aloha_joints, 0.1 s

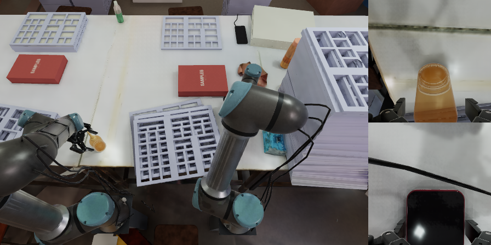R joints 69 -60 105 -135 -90 38, 596 -362 -6, 0 0 -100, 86 52 0, 87. L joints 115 -81 128 -118 -126 121, 329 408 67, 0 -64 -76, 100 0 0, 88. Camera -93 -48 1047, 48 1 -88, 1 -100 0
[2.001, -1.419, 2.242, -2.051, -2.194, 2.113, 1.00, 1.209, -1.043, 1.838, -2.360, -1.573, 0.671, 1.00]

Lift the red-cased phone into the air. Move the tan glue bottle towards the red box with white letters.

[1.999, -1.418, 2.245, -2.057, -2.195, 2.110, 0.54, 1.209, -1.048, 1.836, -2.353, -1.573, 0.671, 0.54]
